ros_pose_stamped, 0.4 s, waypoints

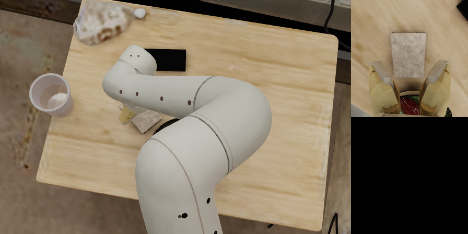R 565 115 55, 0 1 -100, 78 -63 0, 102. Camera 237 -45 1233, 26 5 -96, 19 -98 0
pose: {position: {x: 0.5650, y: 0.1152, z: 0.0547}, orientation: {x: -0.902, y: -0.433, z: -0.001, w: 0.002}}
gripper: {position: 0.1022}

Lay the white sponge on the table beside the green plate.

pose: {position: {x: 0.5662, y: 0.1195, z: 0.0447}, orientation: {x: -0.902, y: -0.432, z: -0.001, w: 0.002}}
